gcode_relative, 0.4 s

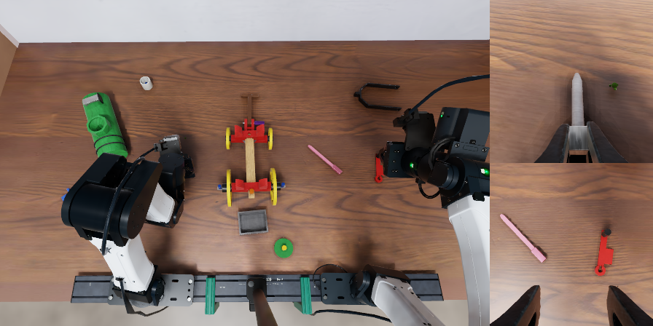R 284 -296 206, 51 -1 -86, -2 -100 0, 40. L 368 232 14, 84 14 -53, 15 -99 -2, 11. Camera 56 27 794, 34 0 -94, 0 -100 0

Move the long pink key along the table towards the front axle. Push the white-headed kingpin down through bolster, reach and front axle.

T1 G91 G1 X0.0 Y0.0 Z0.0 A0.0 B0.0 C0.0 S39.7
T2 G91 G1 X4.0 Y-7.1 Z14.0 A-1.8 B0.6 C0.0 S0.0
